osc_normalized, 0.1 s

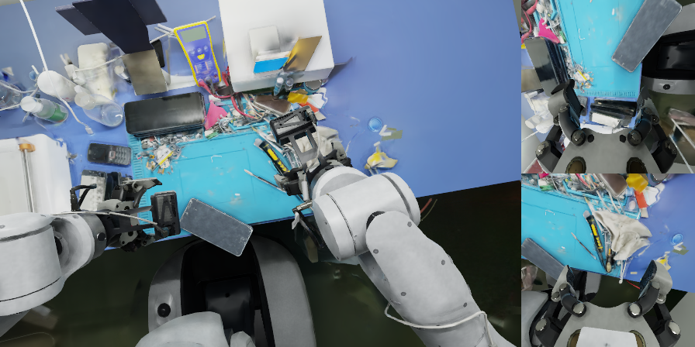R 324 -285 130, 33 8 -94, 23 -97 -1, 121. L 291 18 123, 13 -36 -92, -98 6 -16, 100. Camera 298 -192 711, 4 -1 -100, -17 -99 0

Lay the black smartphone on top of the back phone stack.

[-0.001, -0.005, -0.001, -0.006, 0.000, 0.003, -1.00, -0.052, -0.069, -0.027, 0.036, 0.024, -0.104, -0.66]
